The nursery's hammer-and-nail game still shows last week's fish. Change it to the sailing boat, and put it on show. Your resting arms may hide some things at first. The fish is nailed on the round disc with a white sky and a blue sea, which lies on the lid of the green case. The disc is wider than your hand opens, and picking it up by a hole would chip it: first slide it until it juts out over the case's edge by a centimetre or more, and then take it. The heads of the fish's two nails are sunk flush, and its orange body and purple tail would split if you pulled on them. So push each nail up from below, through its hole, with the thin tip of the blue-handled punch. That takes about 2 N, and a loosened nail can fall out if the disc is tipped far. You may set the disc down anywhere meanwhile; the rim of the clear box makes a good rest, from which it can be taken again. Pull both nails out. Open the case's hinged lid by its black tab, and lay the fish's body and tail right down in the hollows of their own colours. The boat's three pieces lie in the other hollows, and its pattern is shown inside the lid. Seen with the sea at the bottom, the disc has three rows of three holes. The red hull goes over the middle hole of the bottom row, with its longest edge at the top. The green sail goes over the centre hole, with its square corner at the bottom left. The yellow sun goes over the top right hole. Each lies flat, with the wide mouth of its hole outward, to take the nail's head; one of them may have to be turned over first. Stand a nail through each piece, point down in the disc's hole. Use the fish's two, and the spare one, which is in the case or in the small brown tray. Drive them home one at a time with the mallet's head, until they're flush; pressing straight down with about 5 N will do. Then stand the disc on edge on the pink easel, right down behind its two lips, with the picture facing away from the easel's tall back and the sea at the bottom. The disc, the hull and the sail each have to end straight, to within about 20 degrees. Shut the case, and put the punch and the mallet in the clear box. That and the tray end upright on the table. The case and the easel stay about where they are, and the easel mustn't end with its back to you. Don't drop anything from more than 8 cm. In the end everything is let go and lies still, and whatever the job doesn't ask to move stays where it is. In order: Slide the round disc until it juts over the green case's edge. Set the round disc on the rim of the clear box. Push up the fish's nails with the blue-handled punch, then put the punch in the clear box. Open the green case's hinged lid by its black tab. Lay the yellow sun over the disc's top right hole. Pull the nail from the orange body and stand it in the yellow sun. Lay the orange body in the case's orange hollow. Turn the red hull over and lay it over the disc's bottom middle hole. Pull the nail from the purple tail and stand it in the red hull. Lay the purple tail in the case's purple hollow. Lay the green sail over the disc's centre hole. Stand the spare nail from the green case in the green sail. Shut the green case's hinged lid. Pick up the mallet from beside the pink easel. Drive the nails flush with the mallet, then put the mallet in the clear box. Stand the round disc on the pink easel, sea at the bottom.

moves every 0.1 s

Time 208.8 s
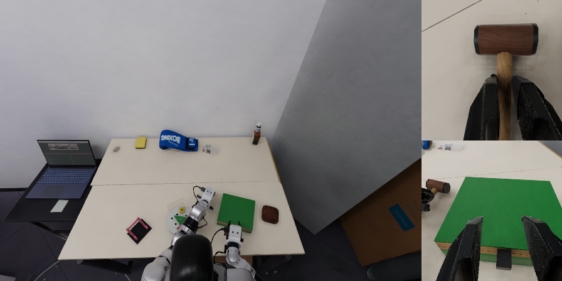C547 R531727330514530594599499485036e556718255 L497750372518572567590515460013e469709304

R501500500496499500500e508495508 L500511496
Re508494506 L500508497499500500490
L500507497499500500518
L501505497499501500518
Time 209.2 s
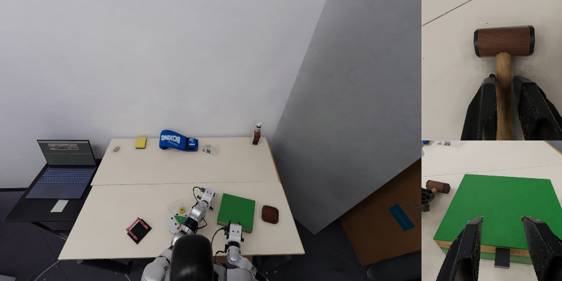C547 R531727330514532594599499486036e558717257 L498751372519572567590514459022e469709304

L501505497499501500514
L500504497
L499503498
L499502498
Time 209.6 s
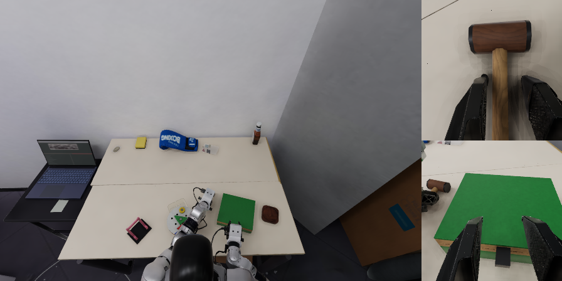C547 R531727330514532594599499486036e558717257 L498752371519572566590514459029e469710303

L500500499
hold
hold
hold
